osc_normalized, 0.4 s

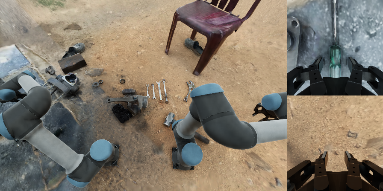R 231 -691 262, -1 0 -100, -82 -57 0, 36. L 354 980 70, 0 1 -100, -39 92 0, 52. Camera -122 32 1072, 50 0 -87, 4 -100 2

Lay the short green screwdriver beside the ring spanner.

[0.000, 0.000, 0.000, 0.000, 0.000, 0.000, 0.15, 0.001, 0.001, -0.019, 0.000, 0.000, 0.000, -0.21]
